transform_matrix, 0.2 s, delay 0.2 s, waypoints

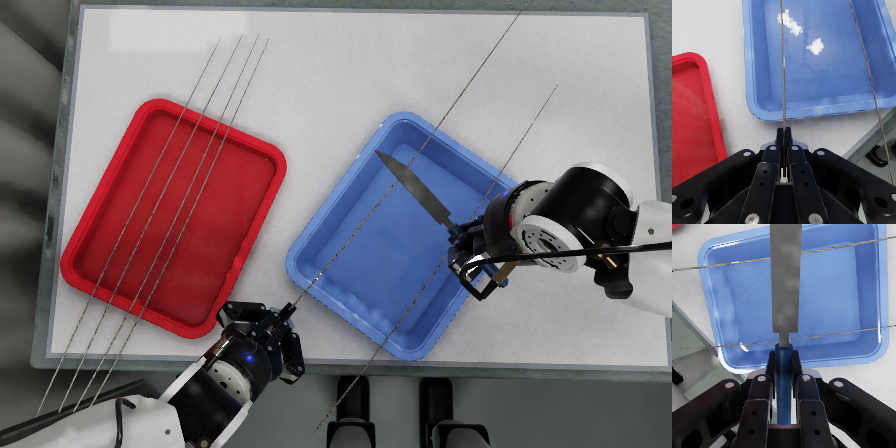R 371 -32 208, 3 23 -97, 72 -68 -13, 16. L 278 185 115, 47 -33 -82, -65 -75 -7, 4. Camera 290 113 837, 15 1 -99, 2 -100 -1
right matrix: 0.690 0.723 0.034 0.371 0.699 -0.678 0.227 -0.032 0.187 -0.133 -0.973 0.208; gripper: 0.016
left matrix: 0.597 -0.653 0.466 0.278 -0.571 -0.754 -0.325 0.185 0.564 -0.072 -0.823 0.115; gripper: 0.004

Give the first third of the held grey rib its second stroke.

right matrix: 0.695 0.716 0.072 0.353 0.703 -0.697 0.140 -0.024 0.150 -0.046 -0.988 0.223; gripper: 0.000
left matrix: 0.612 -0.648 0.454 0.238 -0.567 -0.759 -0.319 0.212 0.552 -0.062 -0.832 0.075; gripper: 0.002
